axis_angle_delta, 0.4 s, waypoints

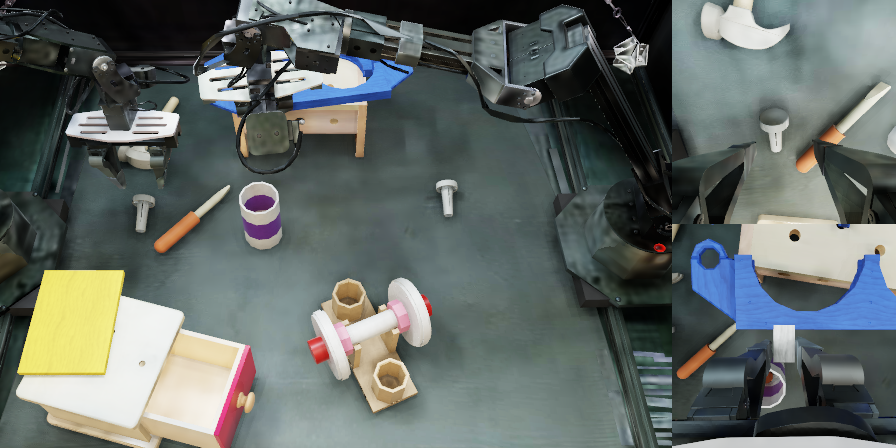R 122 61 189, 23 1 -97, 14 -99 2, 17. L 95 254 72, -10 -5 -99, -5 -100 6, 49. Camera -500 -11 857, 55 -3 -84, -2 -100 2

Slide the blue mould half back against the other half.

right position: 1.1 1.8 -1.4; rotation: 0.14 -0.02 -0.99 4.4; gripper: 0.0
left position: 0.5 0.7 -3.7; rotation: 0.89 0.46 0.02 3.7; gripper: 5.0
